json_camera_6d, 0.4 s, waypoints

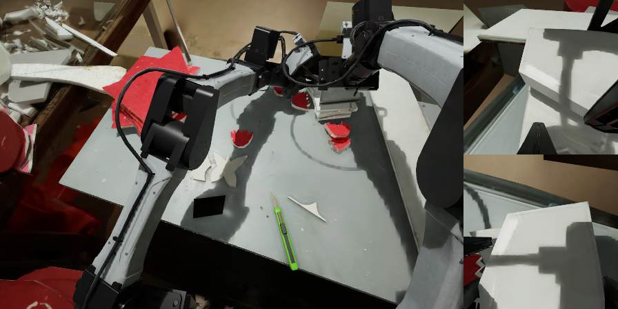R 271 -181 639, 9 -2 100, 100 2 -9, 83. L 220 -198 685, 93 3 36, 17 85 -49, 0. Camera 566, -7 -48 -87
{"right": {"position": [0.271, -0.181, 0.639], "rotation": [0.021, -1.000, -0.019, 0.995, 0.023, -0.094], "gripper": 0.083}, "left": {"position": [0.220, -0.198, 0.685], "rotation": [0.319, -0.522, -0.791, 0.167, 0.853, -0.495], "gripper": 0.000}}

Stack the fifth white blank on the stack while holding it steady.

{"right": {"position": [0.271, -0.176, 0.645], "rotation": [0.020, -1.000, -0.001, 0.995, 0.020, -0.095], "gripper": 0.079}, "left": {"position": [0.219, -0.195, 0.689], "rotation": [0.325, -0.532, -0.782, 0.168, 0.846, -0.506], "gripper": 0.000}}
